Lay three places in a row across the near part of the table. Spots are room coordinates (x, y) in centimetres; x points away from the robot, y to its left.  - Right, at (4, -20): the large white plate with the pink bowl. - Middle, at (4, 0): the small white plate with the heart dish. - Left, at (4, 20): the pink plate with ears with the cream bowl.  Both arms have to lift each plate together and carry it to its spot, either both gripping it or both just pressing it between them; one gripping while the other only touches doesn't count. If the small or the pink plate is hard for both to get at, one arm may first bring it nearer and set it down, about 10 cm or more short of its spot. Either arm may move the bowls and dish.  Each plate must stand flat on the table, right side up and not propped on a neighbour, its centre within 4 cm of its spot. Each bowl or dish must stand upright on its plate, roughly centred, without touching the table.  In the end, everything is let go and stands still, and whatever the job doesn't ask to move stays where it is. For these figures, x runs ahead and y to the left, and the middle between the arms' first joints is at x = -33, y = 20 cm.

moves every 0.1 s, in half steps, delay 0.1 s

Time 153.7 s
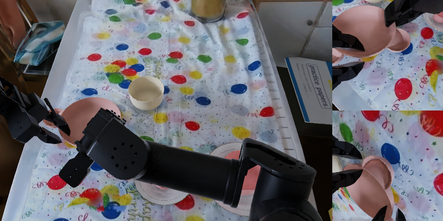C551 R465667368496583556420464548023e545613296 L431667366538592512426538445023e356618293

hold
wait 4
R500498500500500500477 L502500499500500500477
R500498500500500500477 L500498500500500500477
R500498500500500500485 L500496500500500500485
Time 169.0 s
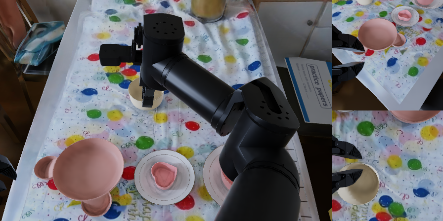C551 R487660391487599506496493600023e534595312 L420639319536592515431538438023e327603265

R496506498
R496504498
R496502498
R496502498e501492502
R497502499
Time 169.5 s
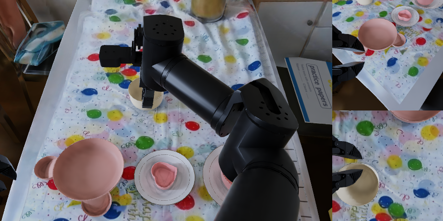C551 R487661391487599505495494600023e534595312 L420639319536592515431538438023e327603265

hold
hold
hold
hold
R500498500501500497477
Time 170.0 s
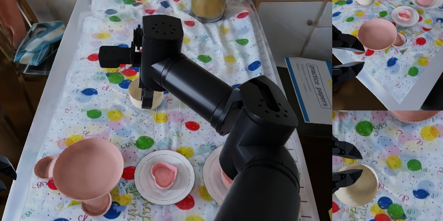C551 R487661391487599506495494600023e534595312 L420639319536592515431538438023e327603265

R500498500502500499477
R499498498500498500484
R499498498
hold
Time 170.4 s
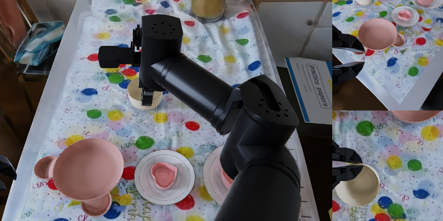C551 R487661391488599506495494600004e534594312 L420639319536592515431538438023e327603265

hold
R496484498
R495468496
R495446496
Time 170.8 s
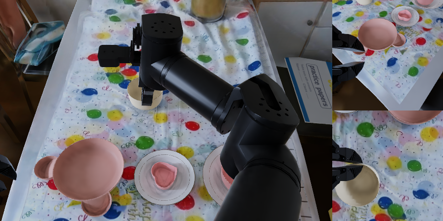C551 R487658390488599505495494600004e535593312 L420639319536592515431538438023e327603265

R497434495
R497456499
R497482502
hold
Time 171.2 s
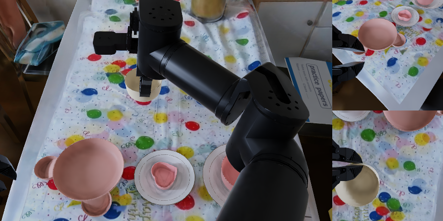C551 R486650390488599506495494600004e536590312 L420639319536592515431538438023e327603265

hold
R494500490
R490500478500498500497
R486502471500496500497
R486502471500496500497
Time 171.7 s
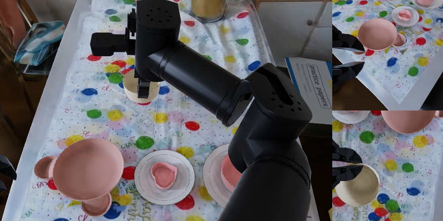C551 R484649386487599506494493600004e537590312 L420639319536592515431538438023e327603265

R488502475500496500497
R491502475500494500497e512490498
R490504474e514488497
R488498475501494497497
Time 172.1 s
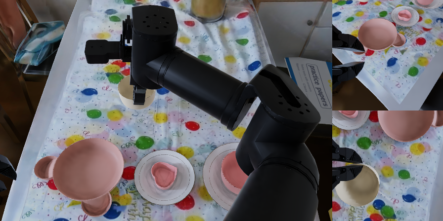C551 R482650381487599505491494599004e540590311 L420639319536592515431538438023e327603265

R485498474500494500497
R487498473500494500497
R489500472
R486500471500494500497
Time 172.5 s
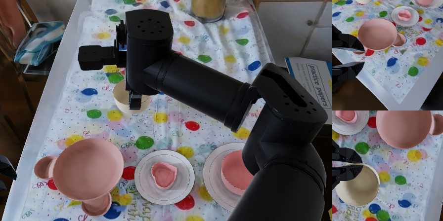C551 R479649376487599505487493599004e542589310 L420639319536592515431538438023e327603265

R490502478
R492502477500496500497e508490498
R490500474499494498497e509488500
R490496474501494497497
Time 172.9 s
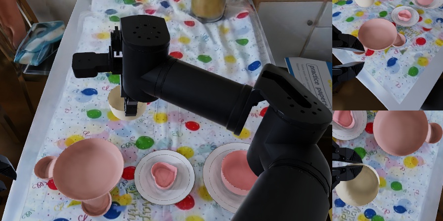C551 R477649372487599504484494599004e543589309 L420639319536592515431538438023e327603265

R488496475500494500497
R488498475500494500497
R489498472500494500497
R488500470500494500497
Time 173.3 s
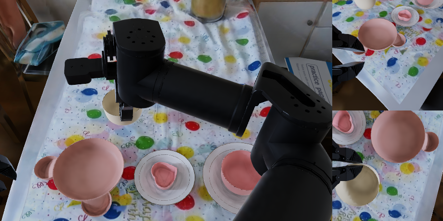C551 R475648367487599504480494598004e544588309 L420639319536592515431538438023e327603265

R491500475
R489502476500494500497
R488500475500492500497e506488499
R489500472500492500497e506488499
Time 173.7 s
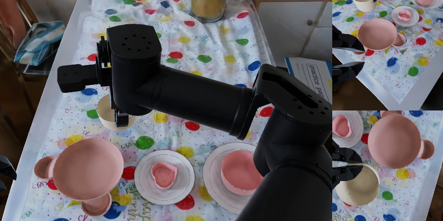C551 R472648361486599503476494597004e545588308 L420639319536592515431538438023e327603265

R491494475502494499497
R488496475500494500497
R487496473500494500497
R488496475500494500497
